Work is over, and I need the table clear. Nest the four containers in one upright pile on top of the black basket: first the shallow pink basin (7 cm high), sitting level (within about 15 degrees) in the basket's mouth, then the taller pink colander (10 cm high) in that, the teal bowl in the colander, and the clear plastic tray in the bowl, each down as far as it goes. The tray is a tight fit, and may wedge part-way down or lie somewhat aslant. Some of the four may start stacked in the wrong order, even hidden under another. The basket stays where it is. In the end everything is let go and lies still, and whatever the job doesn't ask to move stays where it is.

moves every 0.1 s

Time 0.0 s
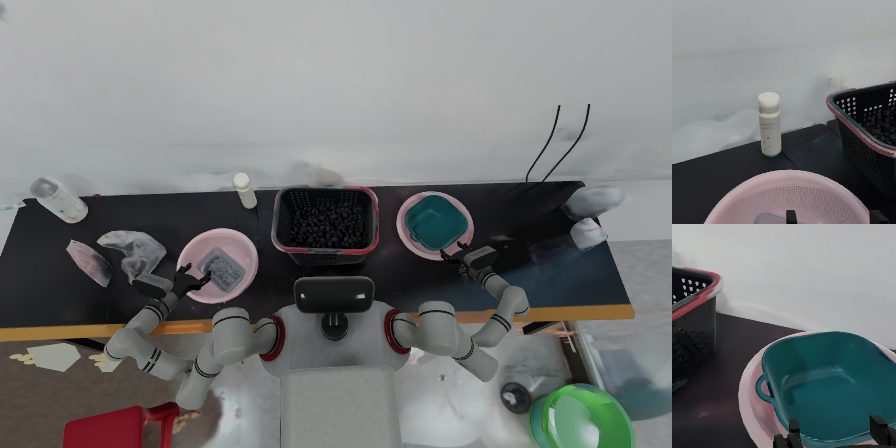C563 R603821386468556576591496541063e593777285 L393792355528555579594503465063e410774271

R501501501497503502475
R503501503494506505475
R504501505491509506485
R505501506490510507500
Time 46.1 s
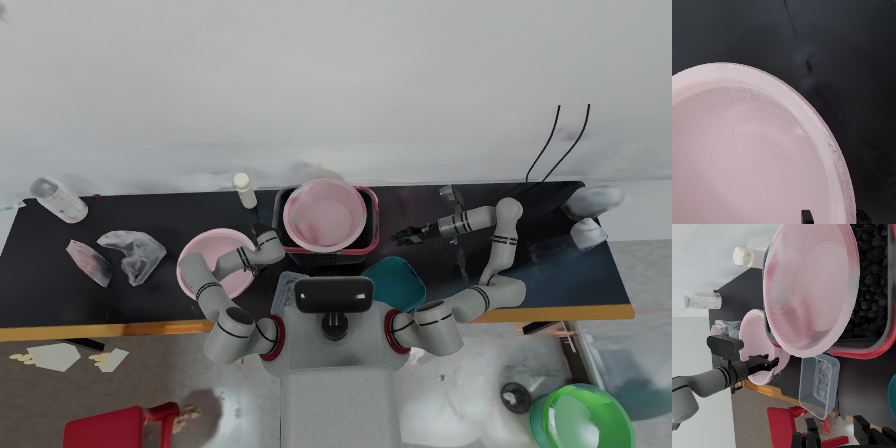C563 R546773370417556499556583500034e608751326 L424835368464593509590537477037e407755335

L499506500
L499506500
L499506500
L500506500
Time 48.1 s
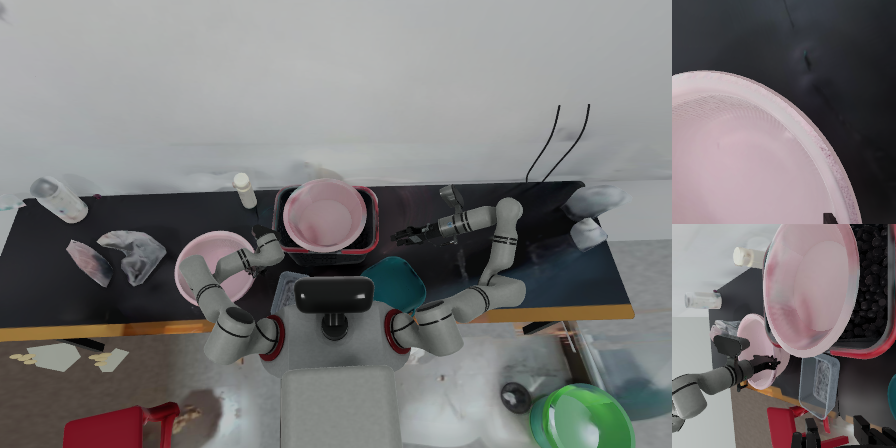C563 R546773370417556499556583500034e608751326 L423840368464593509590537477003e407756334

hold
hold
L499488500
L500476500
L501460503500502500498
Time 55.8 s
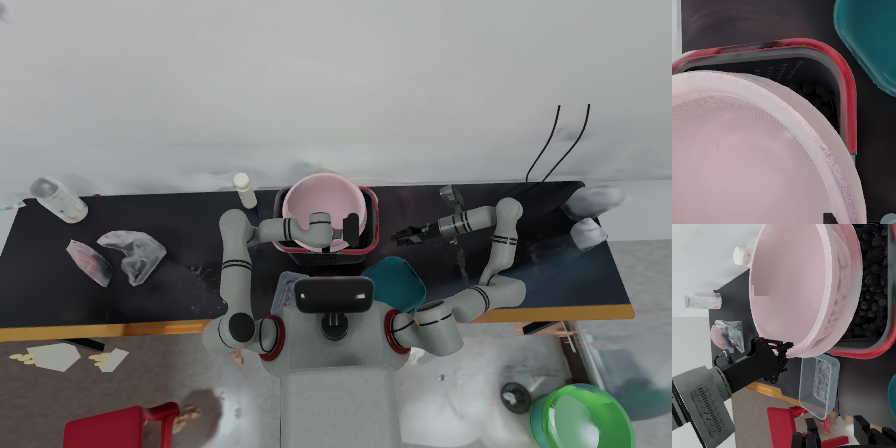C563 R546773370417556499556583500034e608751326 L493804384503595532497532405003e439727356

L501500499499500500522
L500500499499500500522
L499499502501500500516
L499499503
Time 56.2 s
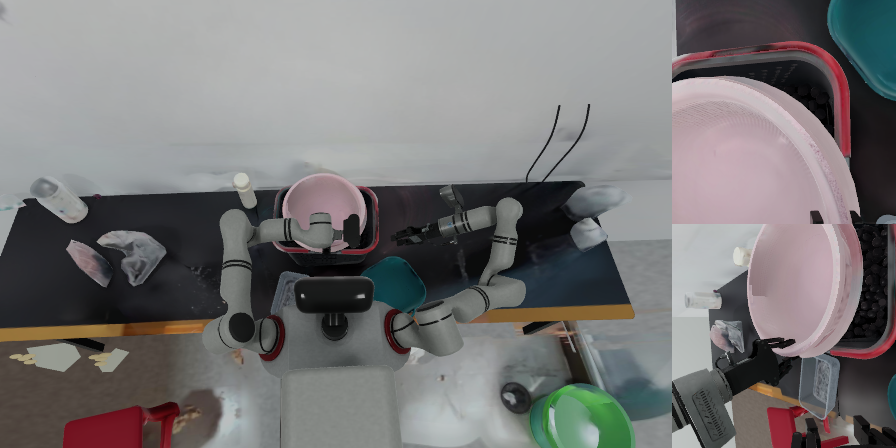C563 R546773370417556499556583500035e608751326 L494804383504595531496531405023e439728356

L498499503
L498499502
hold
L499485496
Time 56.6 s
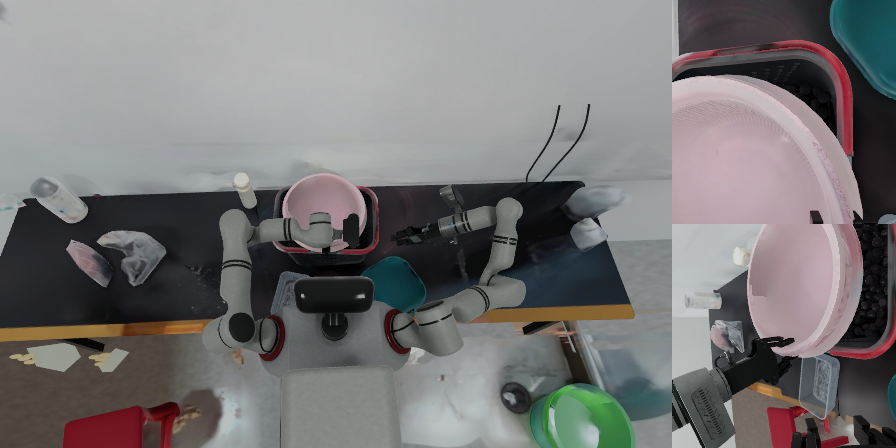C563 R546773370417556499556583500035e608751326 L494803383503595531497531405023e438727356

L498471490
L495472489499496498500
L490482489497492497500
L484492489495488495500
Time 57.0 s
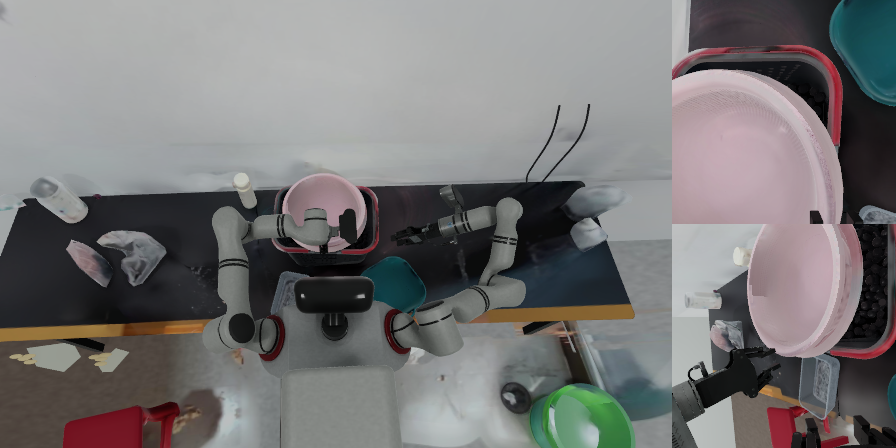C563 R546773370417556499556583500035e608751326 L491794378505596528507528404023e435723356

L481498488494486494500
L478503490494484494500
L479505490494484494500
L477508489494484494500
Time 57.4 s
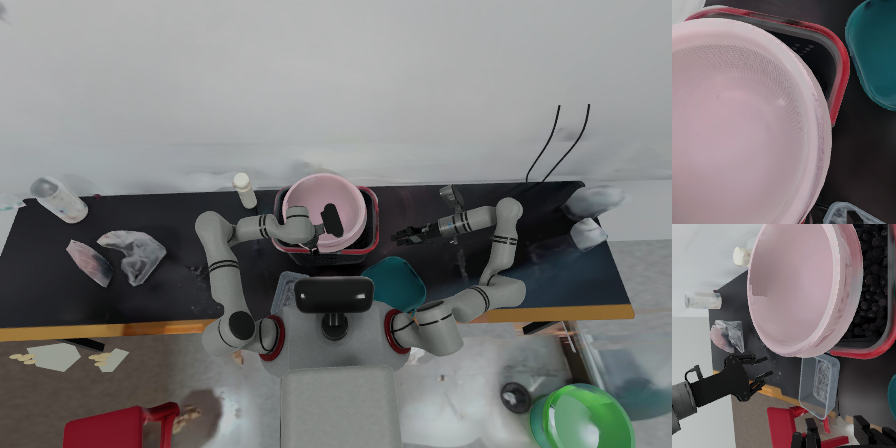C563 R546773370417556499556583500035e608751326 L483795373508597522531518407023e425725354

L477509489493484494500
L476513489493484495500
L475515490493483495500
L474518489493484495500
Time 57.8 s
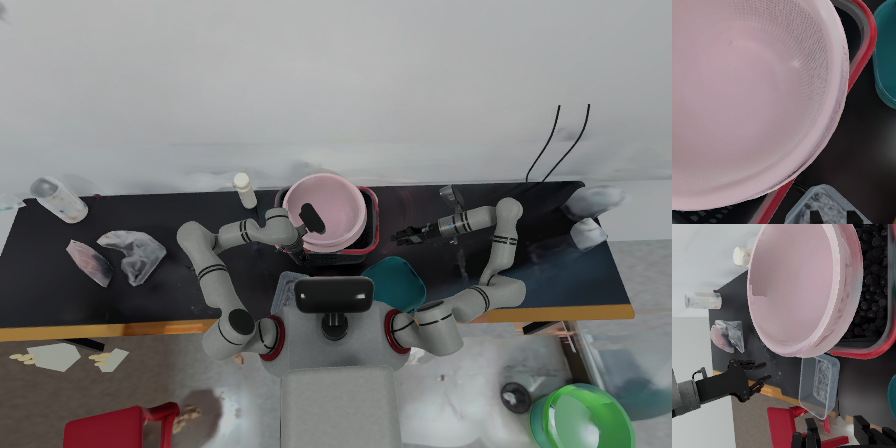C563 R546773370417556499556583500035e608751326 L473800368511598514554506416024e413731348

L474520489493483495500e471523481
L474521488493483496500e473524479
L474523488493484497500
L484514492496490498500
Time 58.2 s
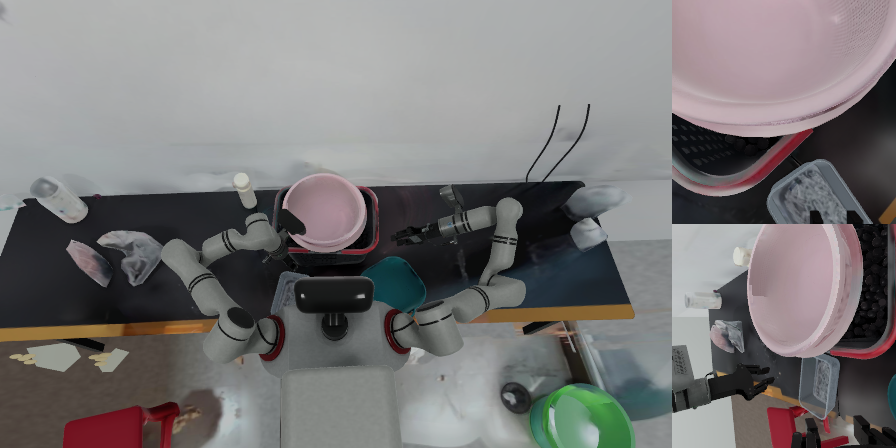C563 R546773370417556499556583500035e608751326 L463809364514599508572495430024e403739340

L485514493496490498500
L481519491495486496500
L483515492496489498500
L484516492496489498500
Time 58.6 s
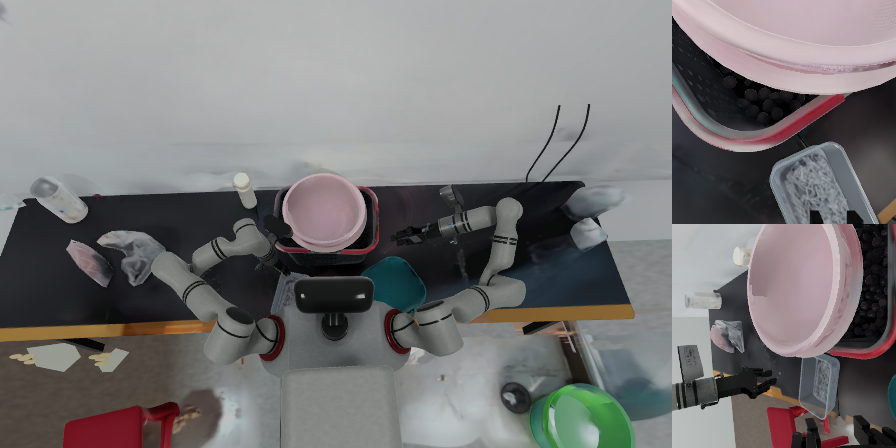C563 R546773370417556499556583500035e608751326 L456815360517598505582488443023e396743332

L482521490494486497500
L476525487492483498500
L479525488493482498500
L482526489493484498500
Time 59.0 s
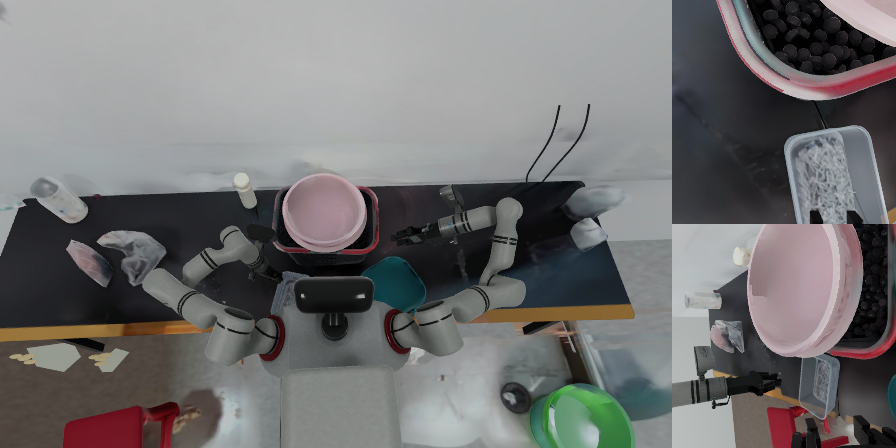C563 R546773370417556499556583500035e608751326 L448825356520598499592481466024e391748322

L486525490494488498500
L491520492496491499500
L496512495497494499500
L500511498498497499500
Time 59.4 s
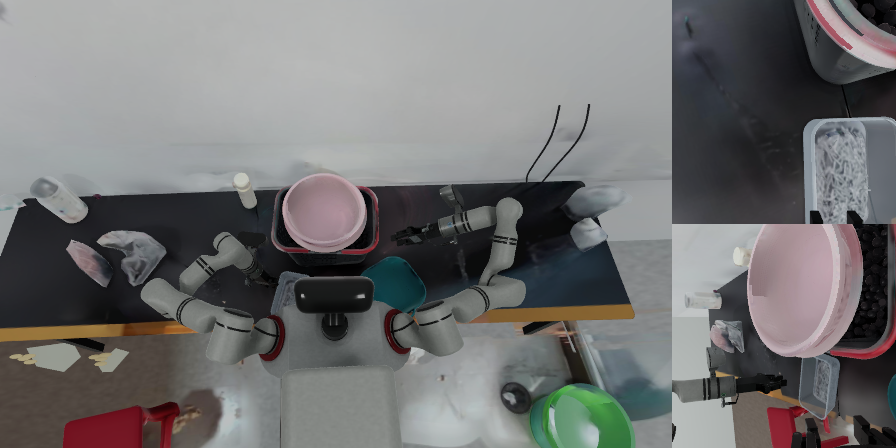C563 R546773370417556499556583500035e608751326 L444832353522598496595478478024e390752317

L501512498
L502512498500499500500
L502509498
L502507499499499499500
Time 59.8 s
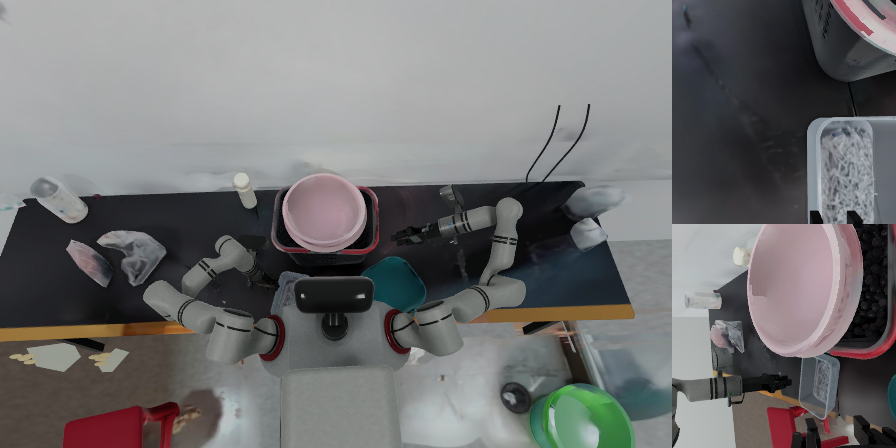C563 R546773370417556499556583500035e608751326 L444836352522597496595478479023e391754316

L501506499
L501506499
L502505499500499500500
L501505499
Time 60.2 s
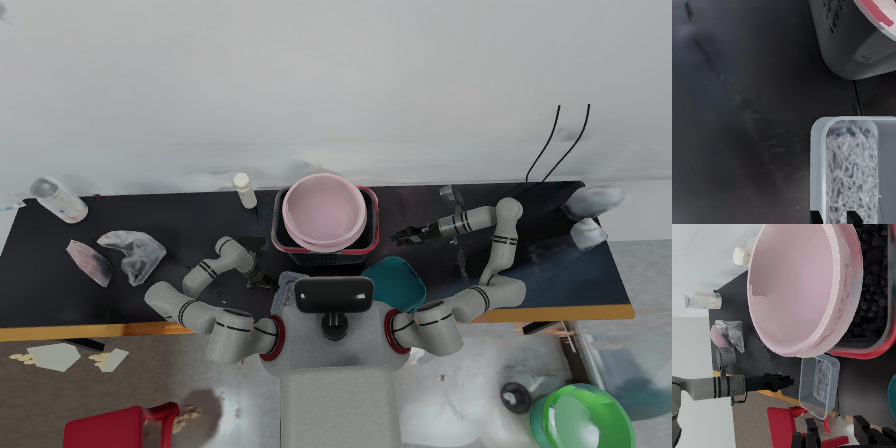C563 R546773370417556499556583500035e608751326 L444839352522597496596477481024e391755316

L502505499
L502503499
hold
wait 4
R500505501501500499500e500501499
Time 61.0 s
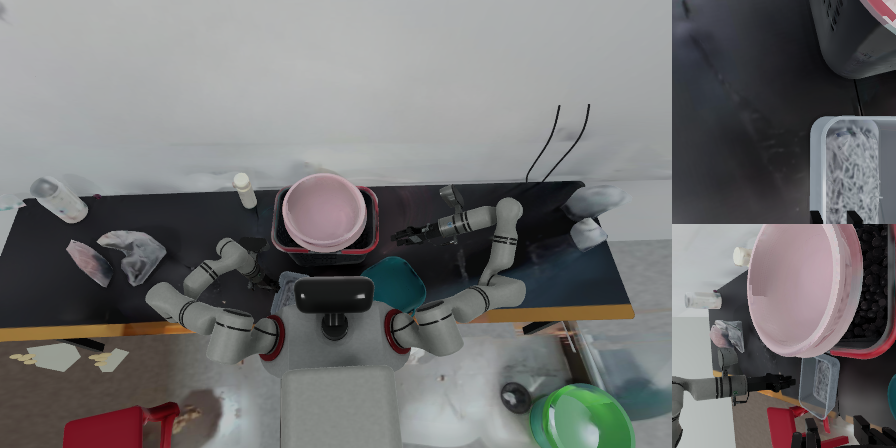C563 R546773370417556499556583500035e608751326 L445840352522597496596477481024e392755315

R501518503502498496500e500500500
R504535505502496491500e499499503
R509550506502493486500e499497505
R515561505504490482500e498495507
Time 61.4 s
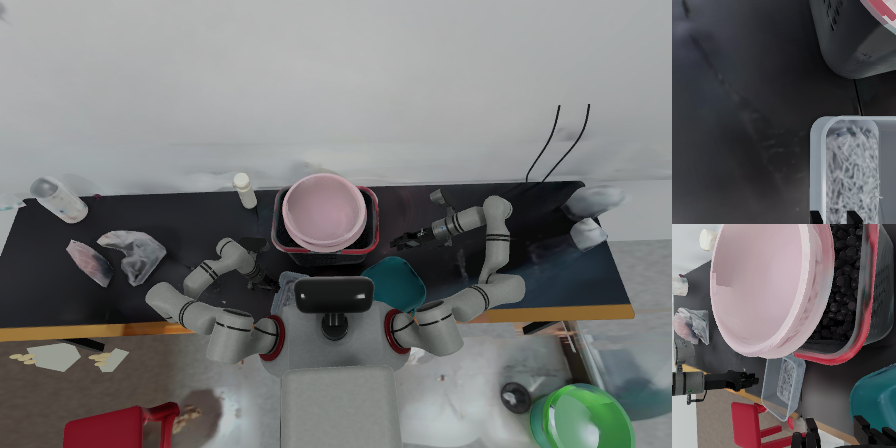C563 R549790372427568495568573509035e608750327 L445840352522597496596477481024e392755315

R524567502505487479500e499495507
R532568498505484478500e498495507
R539564495505482478500e498495507
R542556493504482479500e499495506
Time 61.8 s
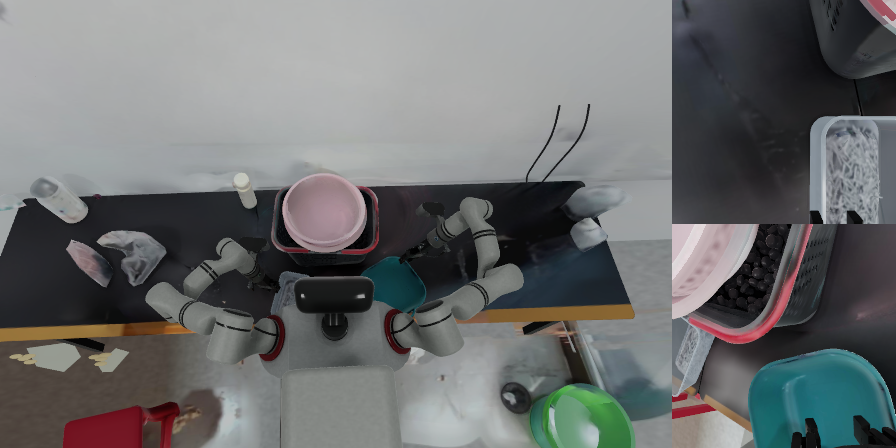C563 R563818370454588486581548534035e607749330 L445840352522597496596477481024e392755315

R541545492503483482500e499496505
R534532494502486486500e499497504
R522518497501492492500e499498503
R508506501501497497500e500499501
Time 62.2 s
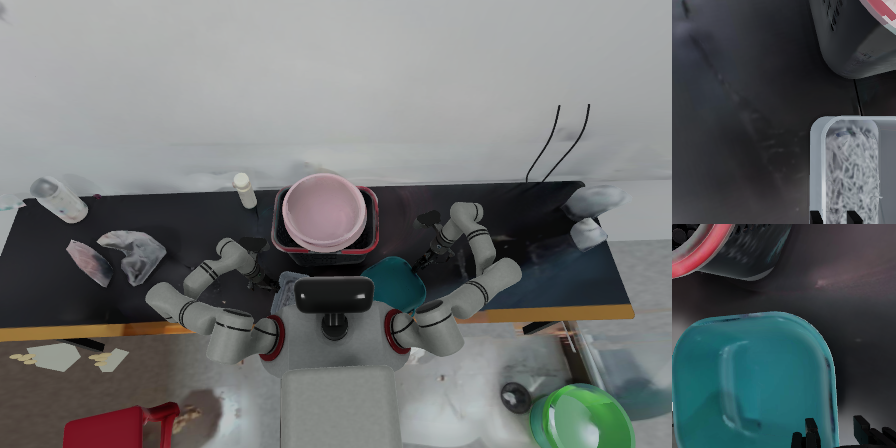C563 R574830368472594483581533549035e606748331 L445840352522597496595477481024e392755315

R502500502
hold
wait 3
R498508499
R496516498
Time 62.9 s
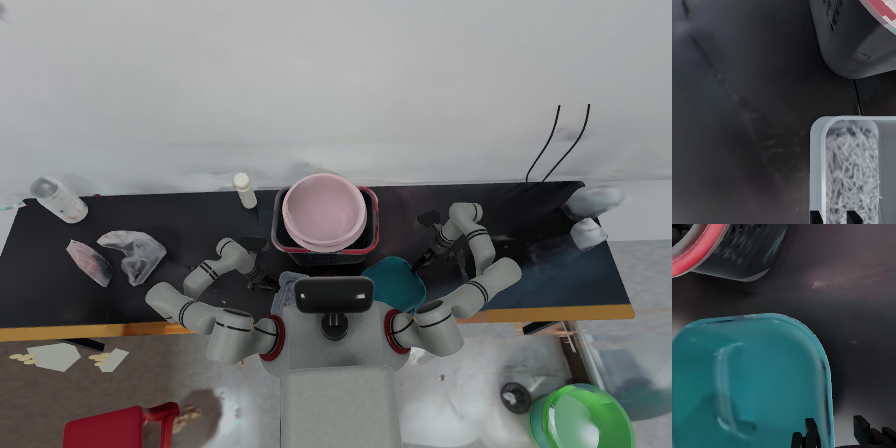C563 R574832369473595484581532549035e606748331 L445840352522597496595477481024e392755315

R494519496
R495516496
R496513497
R497510497
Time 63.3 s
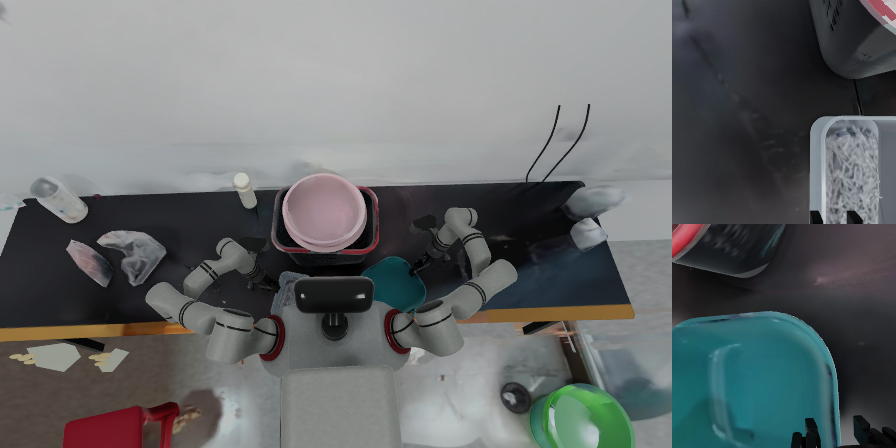C563 R573837368473595484581532549035e605751331 L445840352522597496595477481024e392755315

R497508497
R498508497
R498508497
R498508497
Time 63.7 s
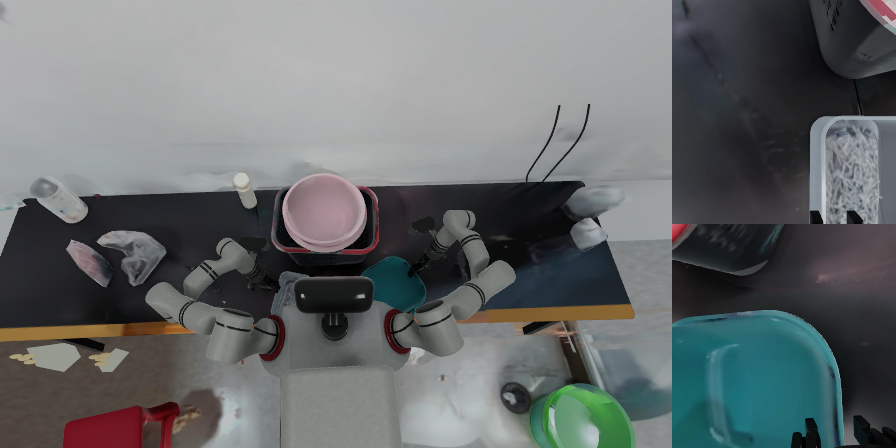C563 R572840367473595484581532549035e604752330 L445840352522597496595477481024e392755315

R497507497
R498506497
R499504498
R499502499
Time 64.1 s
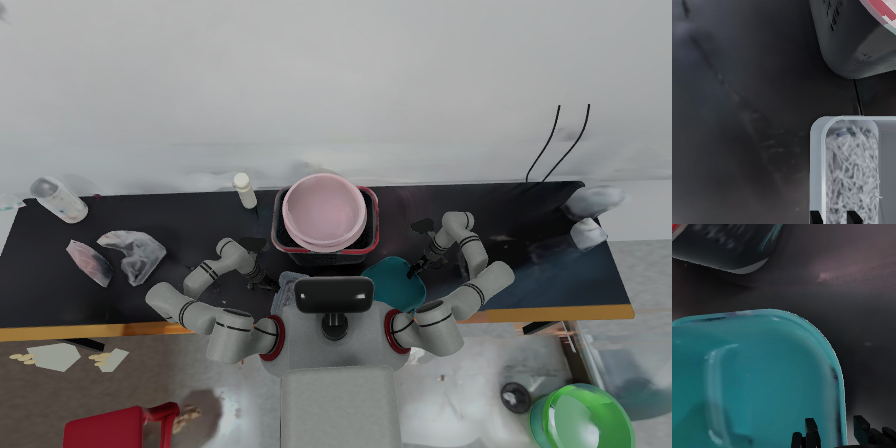C563 R572841367473595483581532549035e604753330 L445840352522597496595477481024e392755315

R499502499
R499502499
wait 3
R500500499500499500465
R500500499500499500465
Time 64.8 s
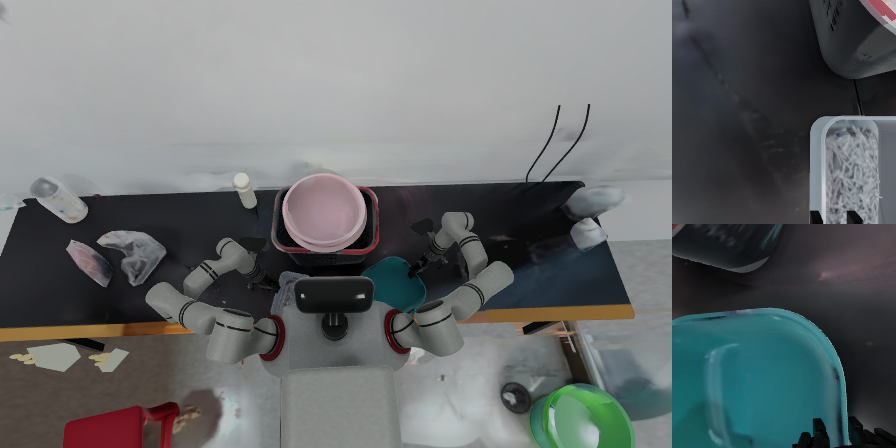C563 R571842367472595483581532550012e604753330 L445840352522597496595477481024e392755315

R500500500500500500479
hold
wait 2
R500488500
R500477500
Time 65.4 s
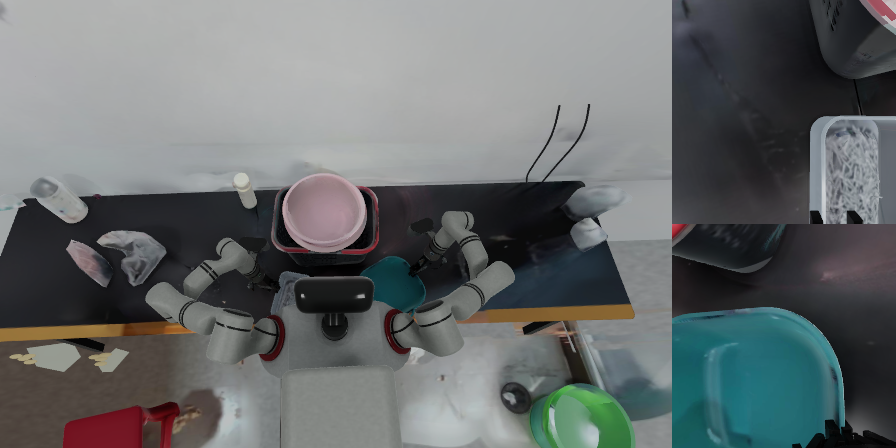C563 R571839366472595483581532550002e605752330 L445840352522597496595477481024e392755315

R500461501
R500451501500501500498
R497446503501502500498
R495446502501503500498
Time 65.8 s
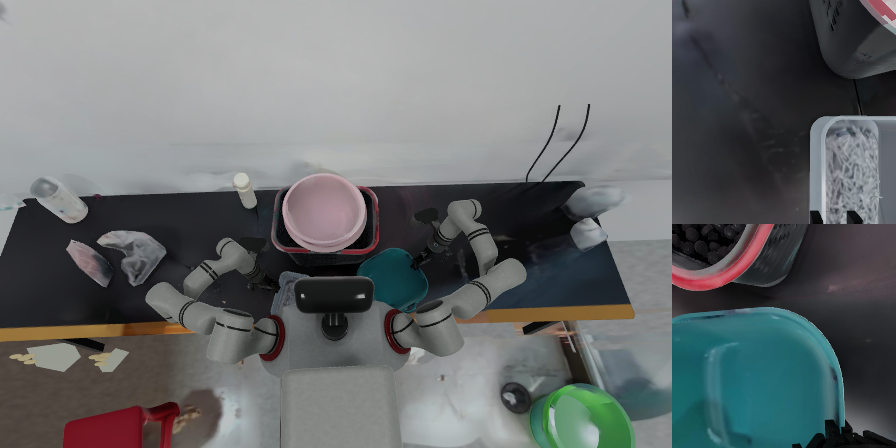C563 R570820367471594484582533547002e608744331 L445840352522597496595477481024e392755315

R490446503500505500498
R487447504500507500498
R483448506501508500498
R482449507501509500498
